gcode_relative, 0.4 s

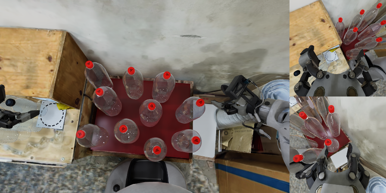R 412 -223 372, 45 63 -63, 81 -58 -1, 62. L 337 418 468, 68 -36 -63, -46 -89 1, 121. Camera 227 38 974, 27 1 -96, 5 -100 0

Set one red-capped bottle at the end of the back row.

T1 G91 G1 X-8.3 Y25.9 Z0.4 A-0.1 B0.0 C5.9 S61.6
T2 G91 G1 X-14.9 Y20.8 Z-0.5 A0.3 B0.2 C-2.5 S120.6
